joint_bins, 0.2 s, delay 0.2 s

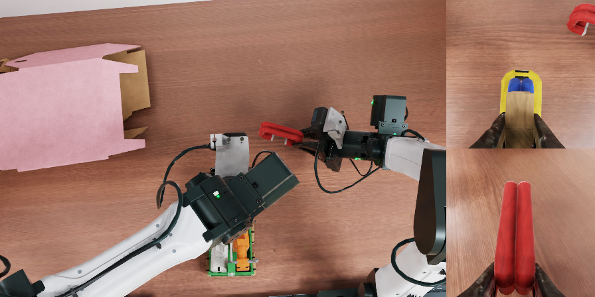R joints -10 105 43 -3 -62 -62, 338 -152 74, 32 84 -44, 93 -37 -2, 23. L joints -58 87 69 -54 -26 -52, 236 6 182, 52 -1 -86, -4 -100 -1, 16. Camera 38 20 909, 33 -1 -94, -7 -100 -1

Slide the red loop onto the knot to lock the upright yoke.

142 132 138 123 127 129 0 128 128 128 128 128 128 35
